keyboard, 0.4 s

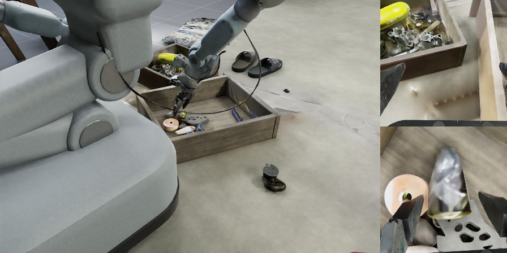R -47 712 1097, -29 94 19, 54 0 84, 67. L -223 551 1266, 72 57 40, 49 -1 -87, 101. Camera 775, 0 59 81, 100 0 0

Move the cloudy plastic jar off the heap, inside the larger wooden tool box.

R> a1 f7 x39
